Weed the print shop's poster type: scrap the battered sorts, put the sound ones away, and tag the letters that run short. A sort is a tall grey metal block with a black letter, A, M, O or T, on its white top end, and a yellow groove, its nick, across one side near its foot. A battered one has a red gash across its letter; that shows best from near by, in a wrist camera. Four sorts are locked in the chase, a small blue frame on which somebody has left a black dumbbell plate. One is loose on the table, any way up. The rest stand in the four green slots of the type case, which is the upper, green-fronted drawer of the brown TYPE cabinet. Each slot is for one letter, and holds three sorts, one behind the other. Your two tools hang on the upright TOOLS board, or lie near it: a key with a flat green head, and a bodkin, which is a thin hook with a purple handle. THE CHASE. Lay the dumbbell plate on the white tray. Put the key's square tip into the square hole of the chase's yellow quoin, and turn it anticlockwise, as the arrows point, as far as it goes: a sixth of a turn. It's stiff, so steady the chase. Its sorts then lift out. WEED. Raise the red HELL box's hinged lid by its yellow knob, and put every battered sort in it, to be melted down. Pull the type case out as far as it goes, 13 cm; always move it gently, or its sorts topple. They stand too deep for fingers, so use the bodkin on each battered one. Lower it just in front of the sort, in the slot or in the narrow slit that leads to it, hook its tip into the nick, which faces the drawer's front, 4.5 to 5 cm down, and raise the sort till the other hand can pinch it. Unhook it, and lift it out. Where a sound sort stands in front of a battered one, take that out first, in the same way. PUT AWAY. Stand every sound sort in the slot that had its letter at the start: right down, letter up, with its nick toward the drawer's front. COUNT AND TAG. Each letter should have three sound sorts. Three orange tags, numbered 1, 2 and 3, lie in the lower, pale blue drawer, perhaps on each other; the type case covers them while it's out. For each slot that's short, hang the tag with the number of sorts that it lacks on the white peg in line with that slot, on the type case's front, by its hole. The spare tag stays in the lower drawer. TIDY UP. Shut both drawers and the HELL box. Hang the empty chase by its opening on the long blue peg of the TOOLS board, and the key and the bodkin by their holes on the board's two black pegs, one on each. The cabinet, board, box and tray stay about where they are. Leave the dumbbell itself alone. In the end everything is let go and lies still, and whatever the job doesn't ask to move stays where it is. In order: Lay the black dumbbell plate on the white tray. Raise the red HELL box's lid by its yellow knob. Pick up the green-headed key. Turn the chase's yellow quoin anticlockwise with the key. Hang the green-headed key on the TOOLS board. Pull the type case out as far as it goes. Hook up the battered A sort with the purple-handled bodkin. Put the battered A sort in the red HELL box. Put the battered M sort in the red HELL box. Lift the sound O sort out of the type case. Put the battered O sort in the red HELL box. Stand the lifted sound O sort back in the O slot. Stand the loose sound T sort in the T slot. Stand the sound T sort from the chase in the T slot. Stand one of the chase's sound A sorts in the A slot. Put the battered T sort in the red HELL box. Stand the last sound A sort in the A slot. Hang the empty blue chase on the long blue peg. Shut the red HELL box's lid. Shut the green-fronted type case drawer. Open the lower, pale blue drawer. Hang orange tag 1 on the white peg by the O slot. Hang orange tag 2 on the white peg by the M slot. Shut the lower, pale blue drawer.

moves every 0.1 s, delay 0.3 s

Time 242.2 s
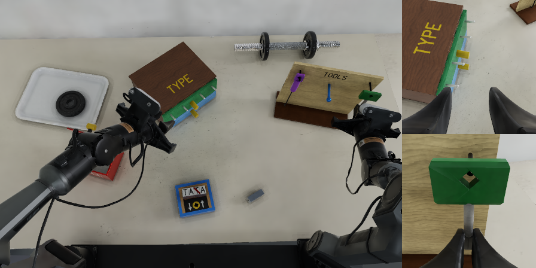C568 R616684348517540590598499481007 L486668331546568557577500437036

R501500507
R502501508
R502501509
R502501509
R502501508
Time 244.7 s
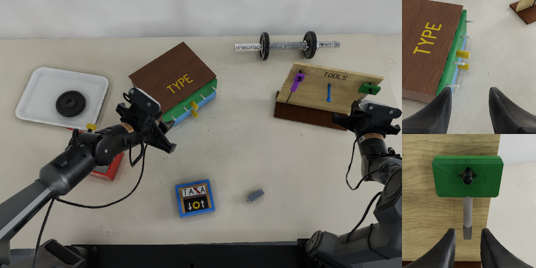C568 R616683349518539590598499481023 L486668331546568557577500437036

R498497491
R498497490
R498496489
R498498491
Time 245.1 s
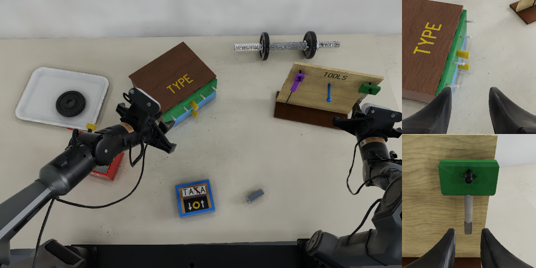C568 R616682347518539591598499481023 L486668331546568557577500437036

R499500493
R500501495
R500500496
R500500496
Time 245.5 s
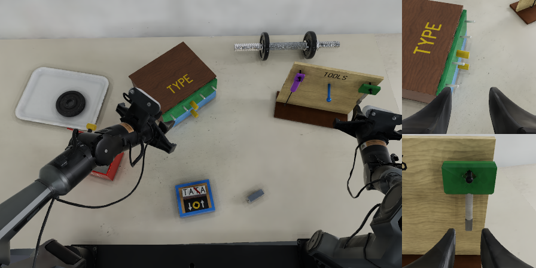C568 R615681345517538591598499481023 L486668331546568557577500437036

R500500496
R500501497
R500502498
R500502498
